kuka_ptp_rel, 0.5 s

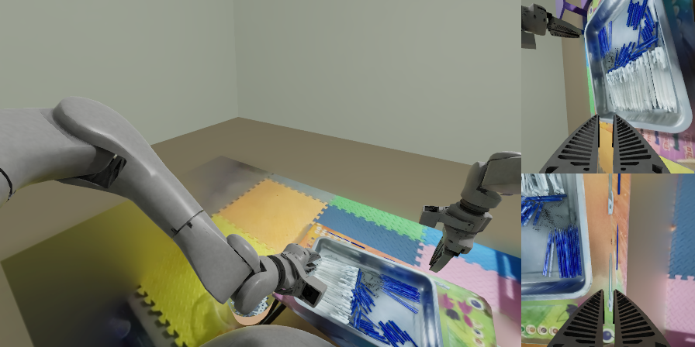R joints 59 -57 -154 -63 50 -19 54, 481 -549 76, -1 1 -100, 82 -57 -1, 16. L joints -48 17 135 -132 -39 51 34, 450 -140 139, 57 -58 -58, -41 41 -82, 23. Base. Camera 35 25 677, 87 0 -50, 0 -100 1

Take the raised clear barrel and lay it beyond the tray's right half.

R: PTP_REL {A1 10.06, A2 -2.34, A3 -3.16, A4 -6.44, A5 -2.47, A6 -3.82, A7 2.30}
R: GRIP(15.5)
L: GRIP(24.0)
